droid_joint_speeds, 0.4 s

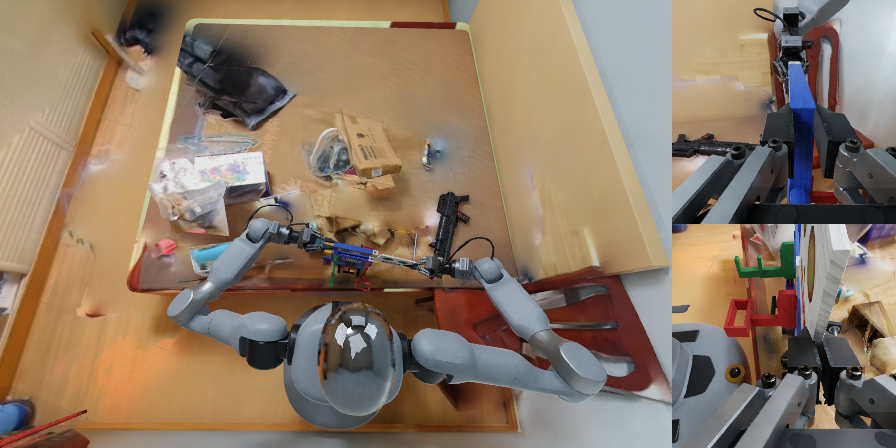R joints -8 -5 -57 107 53 21 -56, 299 -225 336, 11 87 -47, 99 -11 1, 5. L joints 43 -31 6 -104 -58 -9 67, 332 52 427, -12 -99 0, -99 12 -2, 16. Camera 68 44 1454, 32 2 -95, 8 -100 1

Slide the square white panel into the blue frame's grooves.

[0.00, 0.02, 0.00, 0.04, -0.02, -0.03, 0.05, 1.00, 0.00, 0.00, 0.00, 0.00, 0.00, 0.00, 0.00, 1.00]
